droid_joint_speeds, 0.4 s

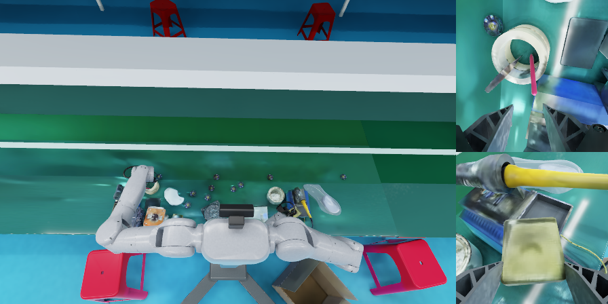R joints 69 25 -135 -129 78 -38 -89, 192 -345 131, 35 -56 -75, -85 -53 0, 51. L joints -91 20 108 -92 35 21 -68, 352 520 168, 16 34 -93, -97 -10 -20, 30. Camera -119 41 1436, 48 -2 -88, 0 -100 2

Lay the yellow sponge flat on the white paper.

[-0.06, 0.02, 0.03, 0.00, -0.05, 0.06, 0.06, 0.51, 0.00, 0.00, 0.00, 0.00, 0.00, 0.00, 0.00, 0.64]
